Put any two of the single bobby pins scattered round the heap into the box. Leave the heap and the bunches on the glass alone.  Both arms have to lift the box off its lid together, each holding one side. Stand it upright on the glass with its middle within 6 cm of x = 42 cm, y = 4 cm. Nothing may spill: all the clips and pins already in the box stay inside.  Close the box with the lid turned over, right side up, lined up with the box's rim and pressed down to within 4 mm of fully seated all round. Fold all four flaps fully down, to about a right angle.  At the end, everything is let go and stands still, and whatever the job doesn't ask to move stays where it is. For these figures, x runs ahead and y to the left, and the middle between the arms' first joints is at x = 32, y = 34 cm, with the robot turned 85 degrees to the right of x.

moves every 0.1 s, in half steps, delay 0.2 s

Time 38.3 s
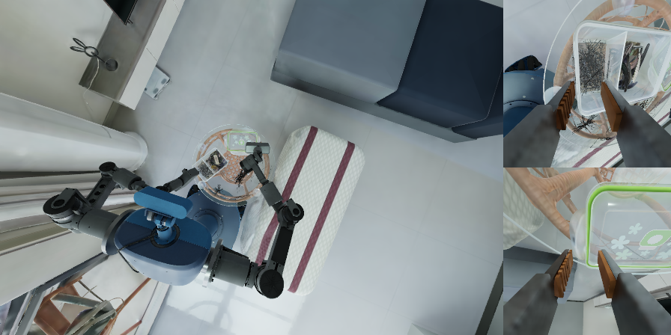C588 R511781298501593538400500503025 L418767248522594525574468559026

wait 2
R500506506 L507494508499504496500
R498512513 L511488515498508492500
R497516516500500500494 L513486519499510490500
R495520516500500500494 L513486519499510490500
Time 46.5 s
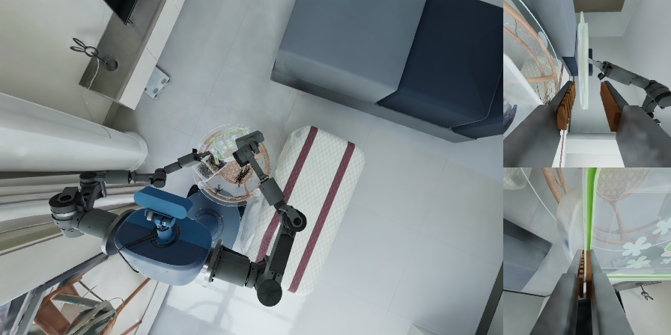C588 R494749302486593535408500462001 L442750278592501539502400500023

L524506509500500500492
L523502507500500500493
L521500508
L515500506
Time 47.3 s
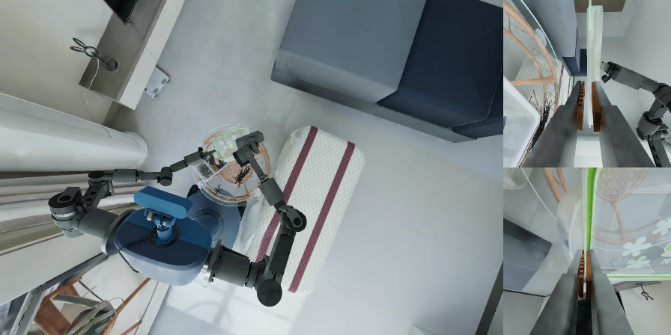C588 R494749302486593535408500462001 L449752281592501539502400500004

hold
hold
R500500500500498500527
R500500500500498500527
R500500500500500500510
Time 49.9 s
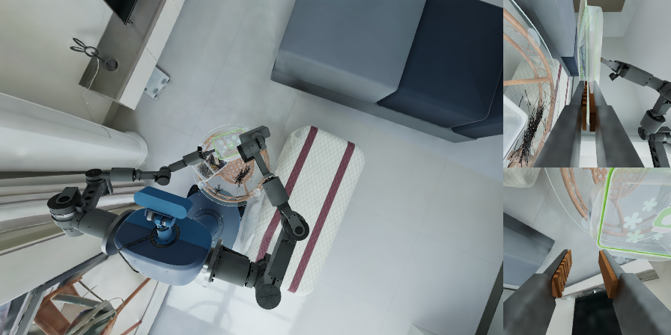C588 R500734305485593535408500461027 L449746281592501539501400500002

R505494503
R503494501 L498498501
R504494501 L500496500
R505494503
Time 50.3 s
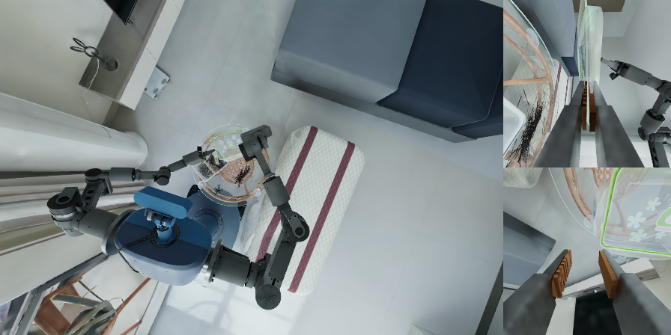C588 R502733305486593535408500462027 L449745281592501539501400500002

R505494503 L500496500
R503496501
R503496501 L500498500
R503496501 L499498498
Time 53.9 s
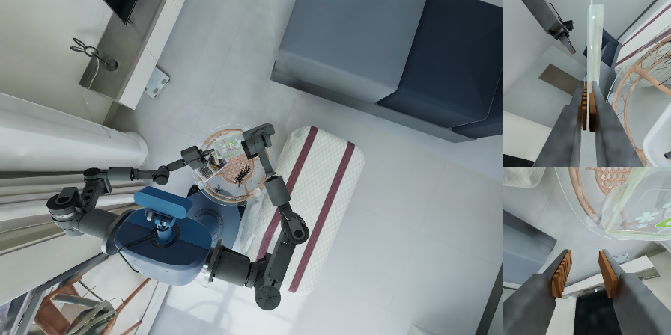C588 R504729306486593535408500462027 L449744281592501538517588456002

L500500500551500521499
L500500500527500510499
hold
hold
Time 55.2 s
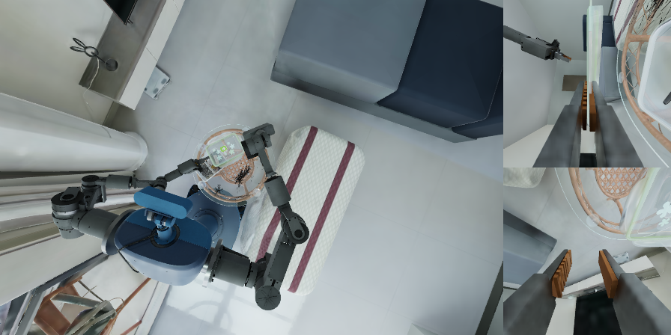C588 R504729306486593535408500462027 L438751269588501547501600496002

L416518424489478504499
L433510442490482503499
L459504465494490502499
L485500486
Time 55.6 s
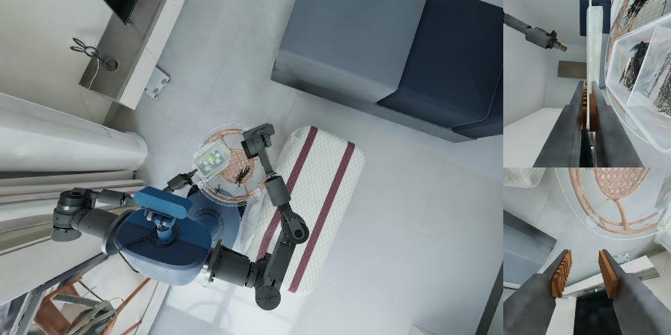C588 R504729306486593535408500462027 L420756253579506561501599489002

L497500497
hold
hold
hold
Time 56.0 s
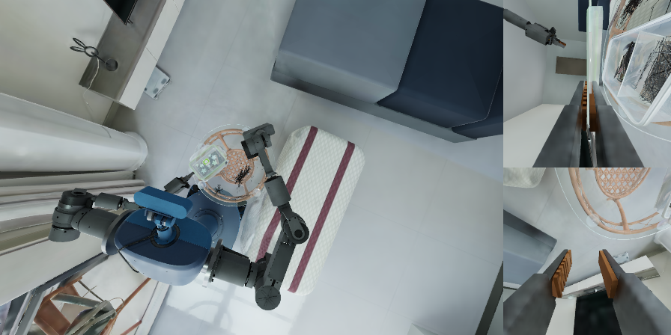C588 R504729306486593535408500462027 L417756250577508563501599487002

R496506495499496498500
R485524480497482497500
R469548462494466494500
R456570443492452490500
R446580425492442490500
R442584412491436492500
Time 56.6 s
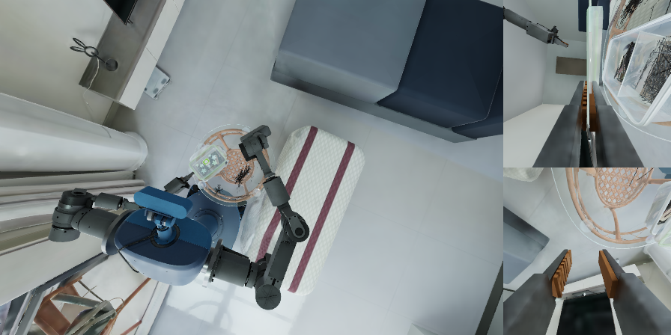C588 R499736301483594530417503444027 L417756250577508563501599487002

R442582406492432494500
R443574403492432496500
R445562404494438500500
R454550416496448501500
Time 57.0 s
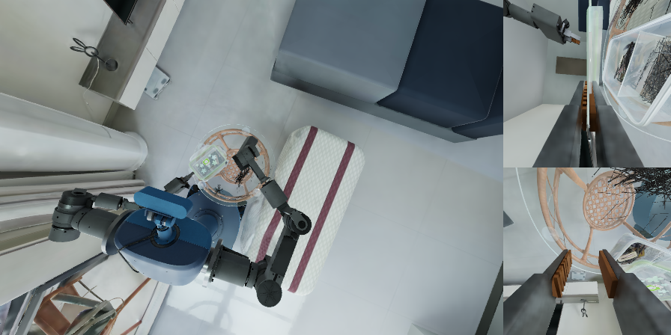C588 R486753282478596515454503411027 L417756250577508563501599487002

R466536435498460501500
R481520460498476501500
R493508485498492501500
hold
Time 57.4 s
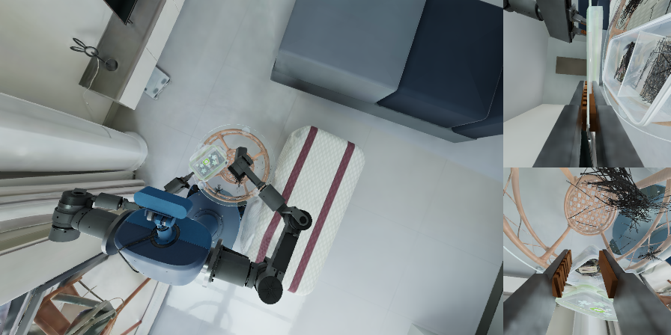C588 R477762267474597504488501401027 L417756250577508563501599487002

hold
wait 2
L500508500
L502516499
L502522499
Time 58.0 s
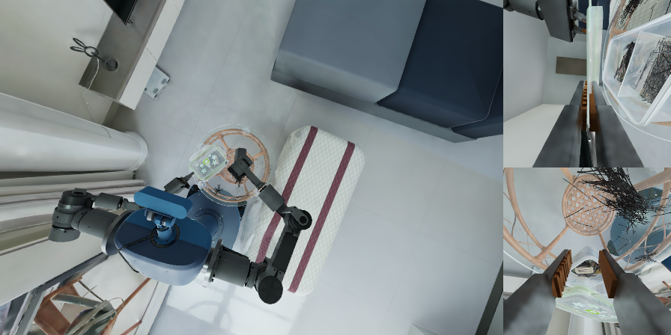C588 R477762266474597503490500401027 L417757250577508563501599487002

L504524499501502502499
L504524499
L502522499
L499520498
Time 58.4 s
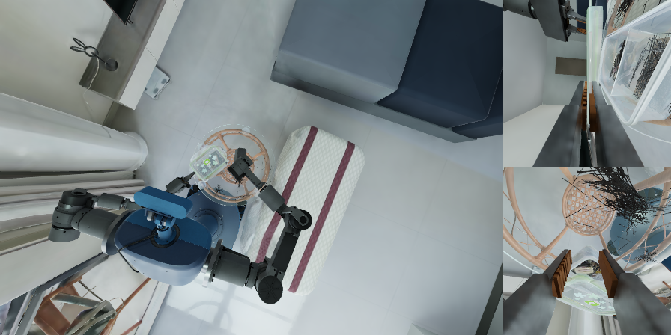C588 R477762266474597503490500401027 L417761250577508563500599487002

L499520498
L497518497
L494516496
L494514494498500501499
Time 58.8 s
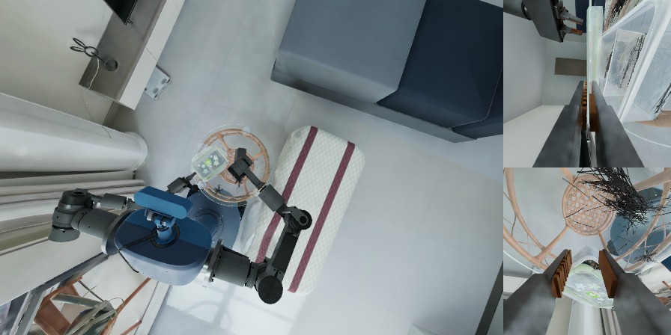C588 R477762266474597503490500401027 L417766249577508563499599487002

L493510492497500503499
L494506496
L495508497
L497510497499500503499
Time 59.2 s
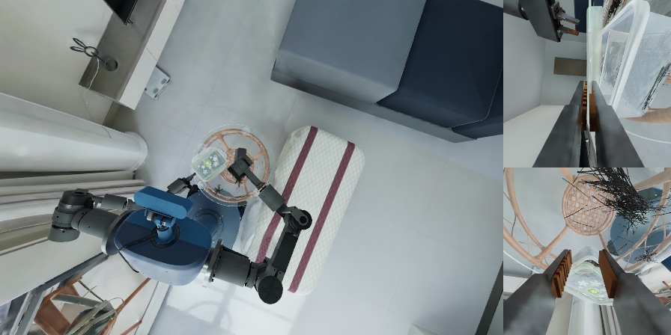C588 R477763266474597503490500401027 L415768248577509563499599487002

L497508497
L499508496496500501499
L501508496
L501508497499500503499
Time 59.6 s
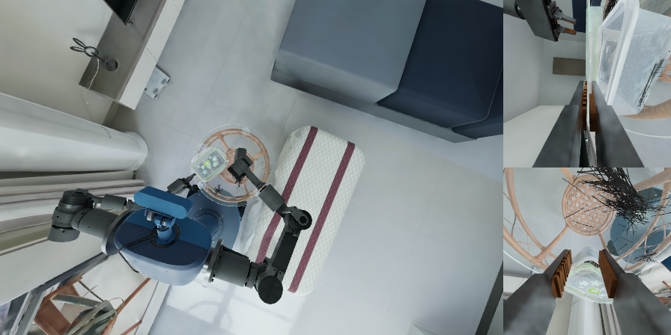C588 R477763266474597503490500401027 L415770248577511563497599486002

L503506497
L503504497
L503504495
L503504497
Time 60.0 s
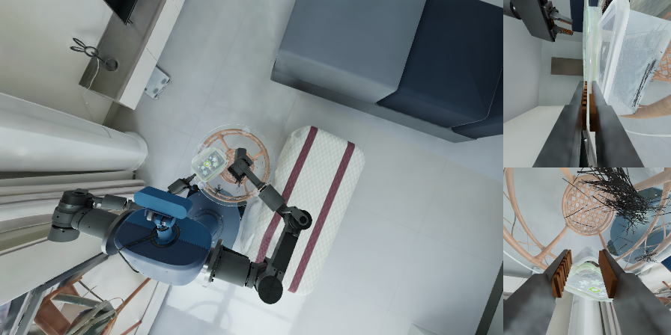C588 R477763266474597503490500401027 L415771247577513563496599485002

L503504497501500502499
L503504497
L501504497501500502499
L500504500503500503499
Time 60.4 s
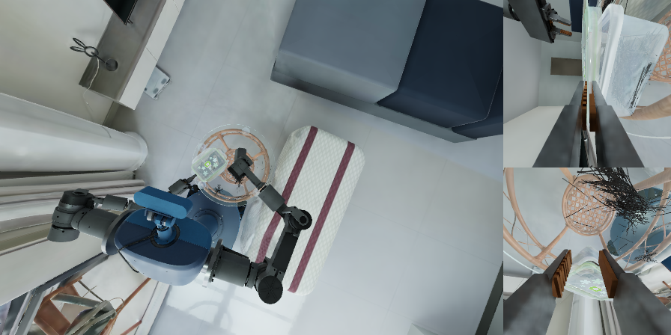C588 R477763266474597503490500401027 L415772246577513563495599485002

L500504500
L500504500503502503499
L500504500503502503499
L500504500
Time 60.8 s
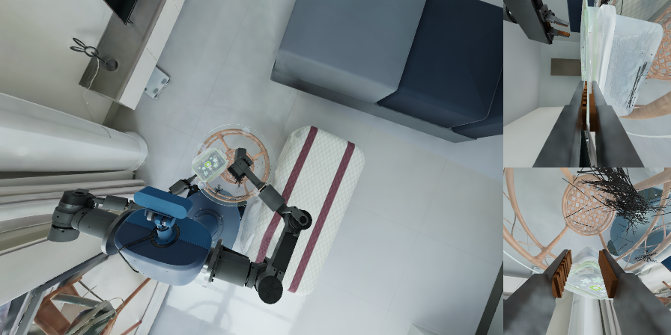C588 R477763266474597503490500401027 L415773246577514563493599487002

L500504500503500503499
L500504500
L500504500505500503499
L500504500
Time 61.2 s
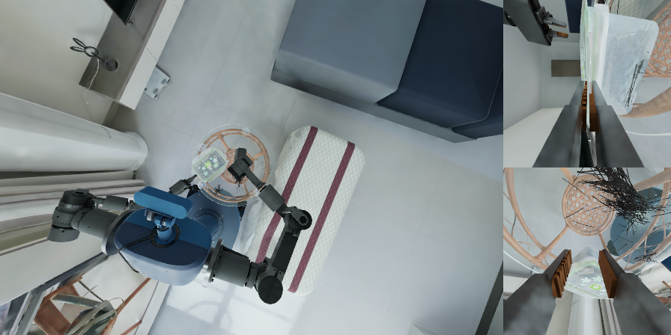C588 R477763266474597503490500401027 L415774246577514562491599489002

hold
hold
hold
hold
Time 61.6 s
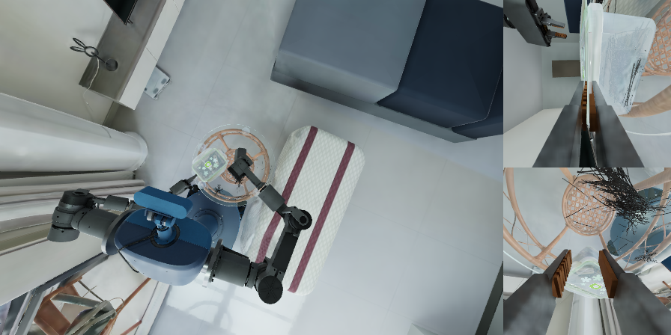C588 R477763266474597503490500401027 L415774246577513563490599491002

R500500500500500500540 L500500500500500500517
R499500498500500500540 L501500502500500500517
R500500500500500500516 L500500500500500500506
hold
hold
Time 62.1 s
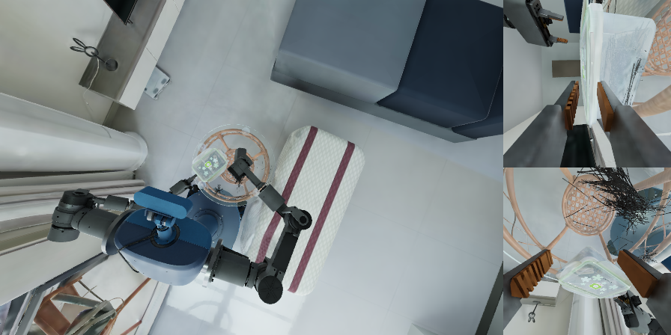C588 R477763266474597503490500401067 L415774246577513563490599491018

hold
L494500496
L489498491
L485496486
L480496485497502499500
L480498485488508489500
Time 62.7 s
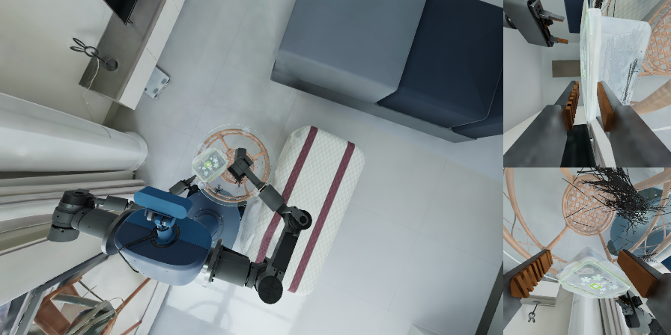C588 R477763266474597503490500401067 L414774245577513563490599491018

L483498487481512481500
L484498495479514480508
L484498501477514480508
L484500509477514480506
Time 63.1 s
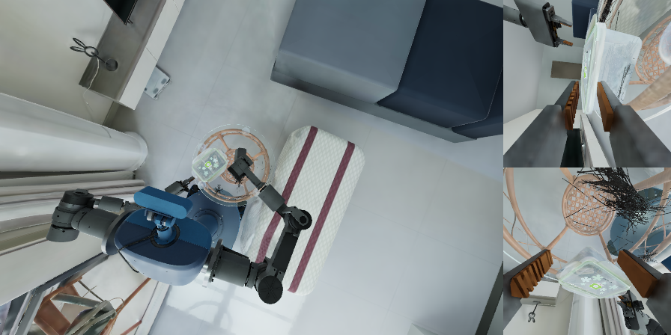C588 R477763266474597503490500401067 L410773242582511557500598481020

L486500515475514481500
L485500520475514483506
L486500521474514483505
L486500521474514485506
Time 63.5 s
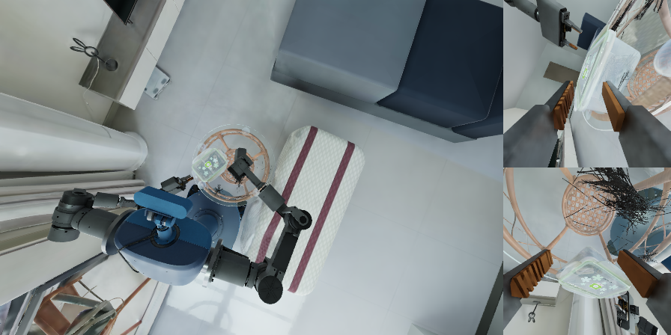C588 R477763266474597503490500401067 L408773244589508546512591461030

L485500520475514487500
L487500519473514488505
L488500521473514490500
L488500521472516490506
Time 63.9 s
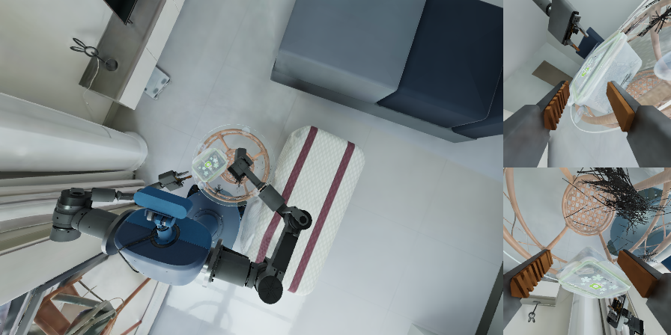C588 R477763266474597503490500401067 L405773248594505535518578440038

L485498520472516490505
L487496519472514492505
L490496520470514493500
L494494519470514493506
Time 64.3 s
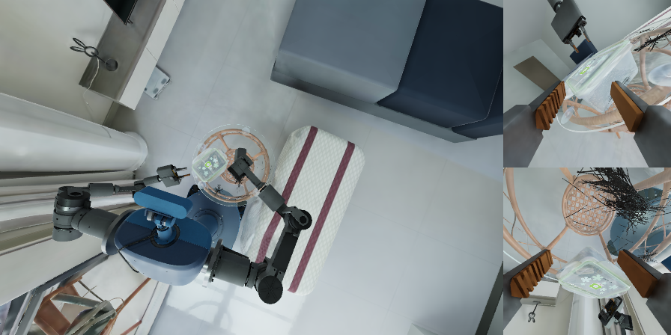C588 R477763266474597503490500401067 L402773252597505523515561422046

L497492516471514495505
L499494509484510497500
L498492507487508498500
L501490508480510496500
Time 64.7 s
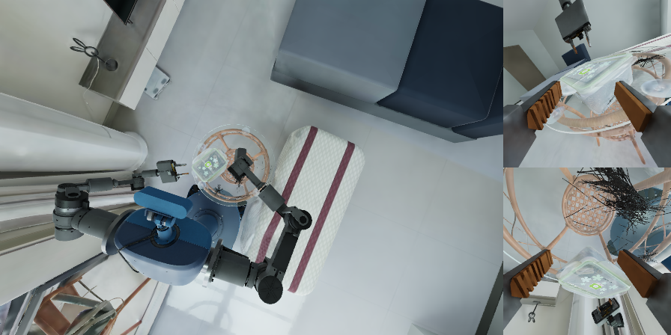C588 R477763266474597503490500401067 L401771255599504512509542410053

L501490508482510497500
L502490506485508499508
L502490506485508499508
L504490505487508498500
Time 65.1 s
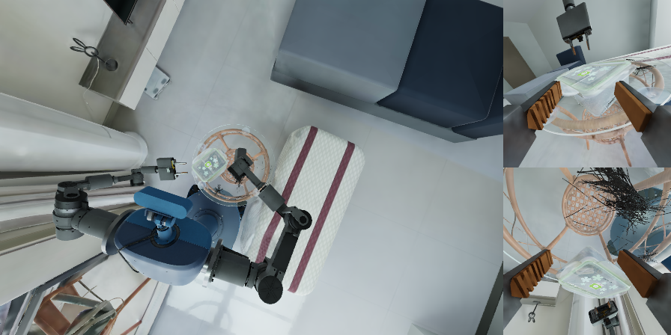C588 R477763266474597503490500401067 L401769257600503505504529404056

L504492505489506497500
L503494503489506497500
L501494504491506499505
L501494504492504501505
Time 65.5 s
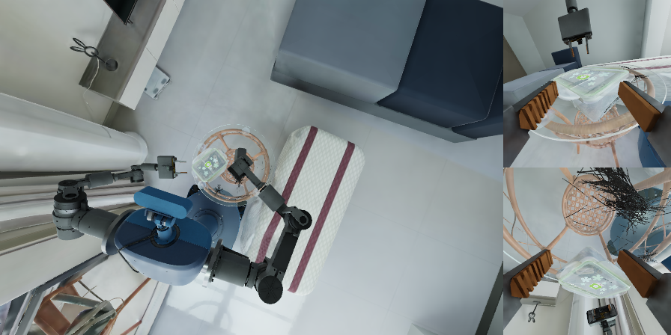C588 R477763266474597503490500401067 L402768258600502499499519402061

L503494501492504501500
L503496501494504500500
L501496504494504500500
L501496502493502498500
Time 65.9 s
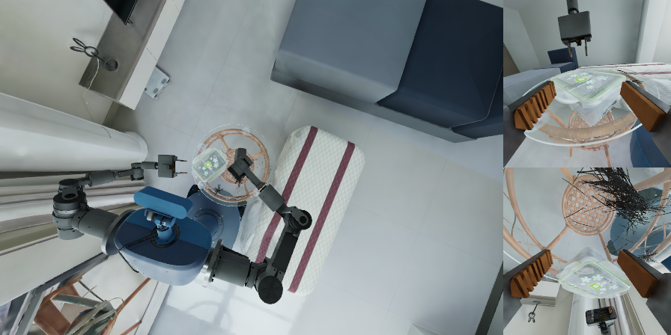C588 R477763266474597503490500401067 L402766258600501496496513401065

L501496502496502499500
L503496501494504500500
L503496501494504500500
L501496502
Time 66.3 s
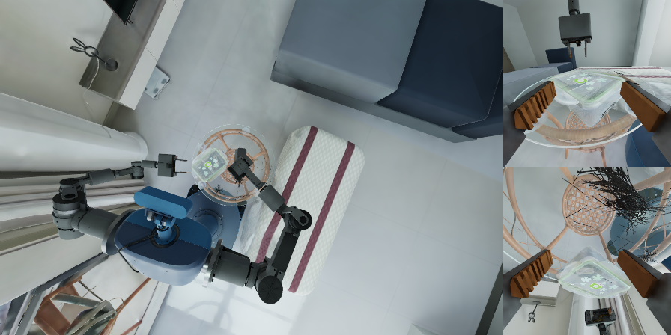C588 R477763266474597503490500401067 L402766259600501493493508401065

L501496502497502499500
L501496502496502499500
L501496502494504500500
L501496502494504500500
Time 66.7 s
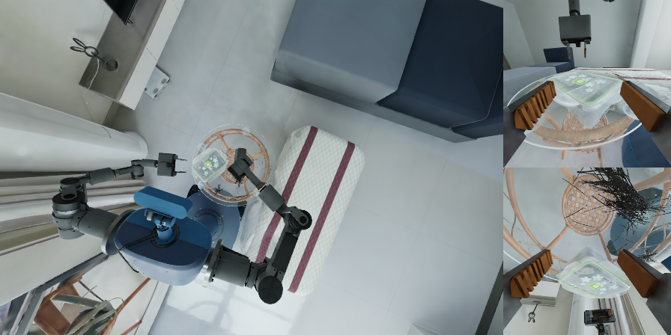C588 R477763266474597503490500401067 L403765259600500492492505400065

L503496501494502500500
hold
hold
hold
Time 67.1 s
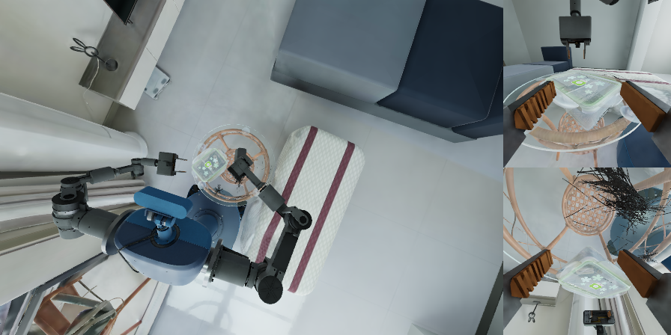C588 R477763266474597503490500401067 L403764259599500490490500401065

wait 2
R491504499 L504504501
R482510497 L508510499
R477512499 L510512497
R477514499 L510512497
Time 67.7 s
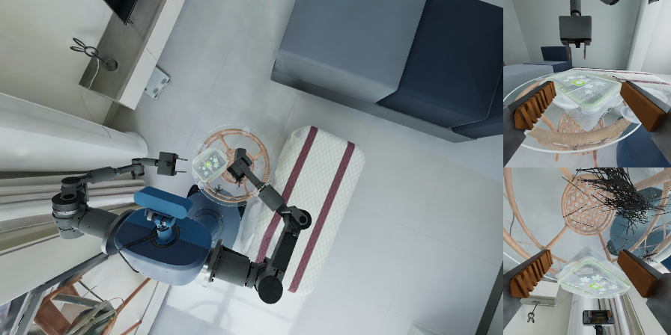C588 R476763265474597502490500401067 L403765260599500490490500401065

R475512500500498500500 L512512498500498500500
R474512498 L512514498
R474512498 L510514499
R477514499 L510514499500498500500
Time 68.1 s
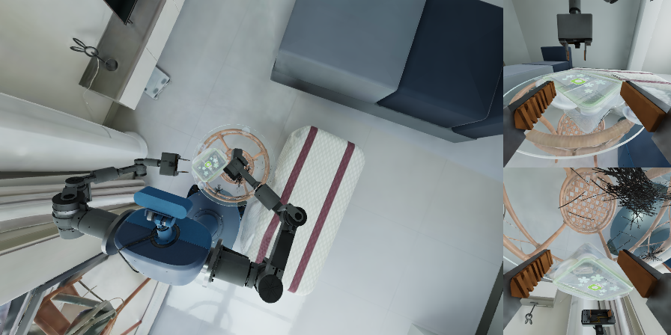C588 R471766265475597502491500400067 L406767259599499490490500401065

R477514499 L510514497
R477512499 L510512497500498500500
R485506499 L506508500
R487508500501498502500 L502508499
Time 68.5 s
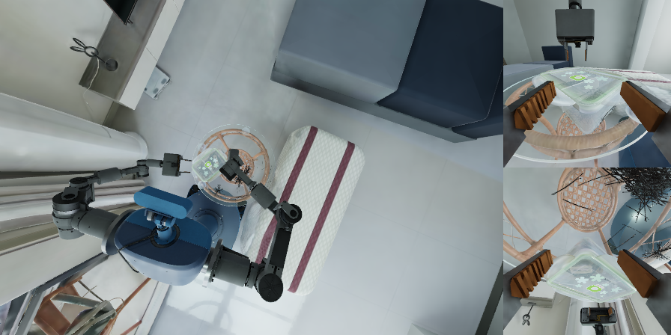C588 R466769265475597502491500400067 L408770259600499491491500400065

R487514500 L502512499
R489512499 L504510499
R493512498 L504508499
R496514499 L502510499
